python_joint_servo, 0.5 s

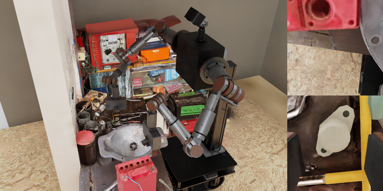R joints -40 76 40 -66 45 93 -23, 484 -164 42, 1 2 -100, 95 -31 0, 40. L joints -126 -58 110 -116 -55 131 -55, 454 452 259, 0 1 -100, 0 -100 -1, 72. Camera 871 1475 1358, -28 -78 -56, -94 34 0
right.servo_j([-0.690, 1.334, 0.693, -1.149, 0.789, 1.627, -0.410])
right.gripper.move(0.040)
left.servo_j([-2.191, -1.020, 1.920, -2.030, -0.951, 2.286, -0.951])
left.gripper.move(0.072)

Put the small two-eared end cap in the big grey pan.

right.servo_j([-0.703, 1.352, 0.692, -1.104, 0.771, 1.602, -0.401])
right.gripper.move(0.000)
